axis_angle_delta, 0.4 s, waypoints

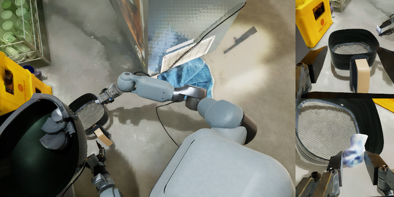R 599 -87 187, 46 46 -76, 88 -34 33, 31. L 435 135 339, 83 -36 -42, -40 -92 0, 71. Camera 158 28 1333, 17 -25 -95, -82 -57 0

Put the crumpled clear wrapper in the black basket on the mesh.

right position: 7.4 8.4 -1.8; rotation: -0.80 -0.46 0.38 7.4; gripper: 0.0
left position: 0.0 0.0 0.0; gripper: 7.1
